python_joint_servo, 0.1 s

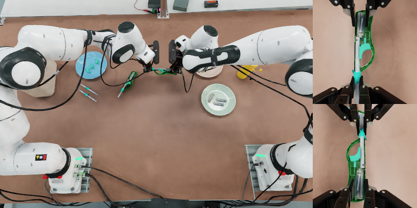R joints 21 36 21 -109 16 157 -66, 504 -38 87, 1 41 -91, 100 -4 0, 23. L joints 2 42 -42 -107 25 145 39, 510 90 86, -1 -24 -97, -100 2 1, 12. Camera -40 44 1050, 33 1 -95, -2 -100 -2
right.servo_j([0.371, 0.625, 0.367, -1.898, 0.281, 2.748, -1.147])
right.gripper.move(0.023)
left.servo_j([0.037, 0.728, -0.727, -1.874, 0.438, 2.523, 0.689])
left.gripper.move(0.012)

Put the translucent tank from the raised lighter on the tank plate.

right.servo_j([0.371, 0.625, 0.367, -1.898, 0.283, 2.749, -1.148])
right.gripper.move(0.013)
left.gripper.move(0.000)
